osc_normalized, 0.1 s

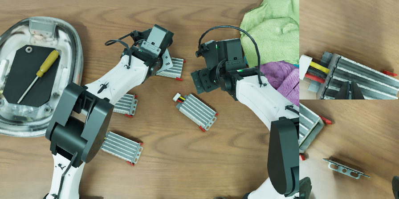R 416 -161 56, 48 16 -86, 41 -91 7, 87. L 461 -9 47, 46 -20 -86, 23 -91 34, 3. Camera 30 27 906, 33 -1 -94, 0 -100 1

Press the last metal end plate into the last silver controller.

[-0.004, 0.009, -0.002, 0.038, -0.049, -0.095, -0.94, 0.000, -0.002, -0.001, 0.000, 0.000, 0.000, 0.92]
